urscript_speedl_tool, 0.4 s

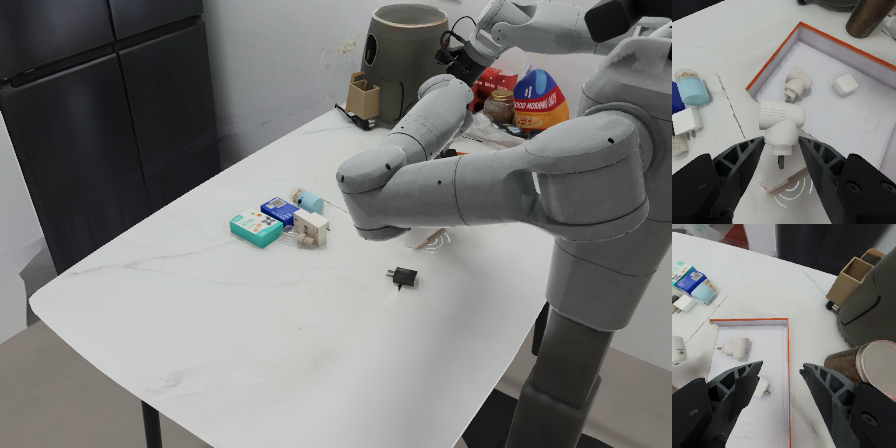R 248 651 1354, -48 87 15, 29 0 96, 52. L 166 718 1123, -13 90 41, 95 0 31, 41. Camera 817, 0 59 81, 100 0 0

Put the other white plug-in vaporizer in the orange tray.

speedl(in_tool([0.000, 0.000, 0.000, 0.00, 0.00, 0.00]), a=5) # right
rq_move(82) # right
speedl(in_tool([0.068, 0.211, 0.058, 0.10, 0.00, -0.18]), a=5) # left
rq_move(182) # left
